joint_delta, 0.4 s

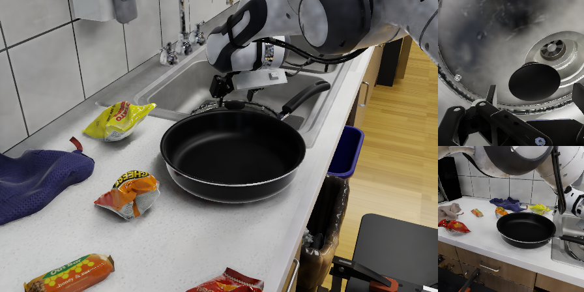R joints -40 65 -8 -64 13 150 -9, 593 -610 72, 26 -26 -93, 71 70 0, 88. Camera 191 455 626, 33 -79 -52, -92 -39 0

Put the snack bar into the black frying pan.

R517285517272469491430499
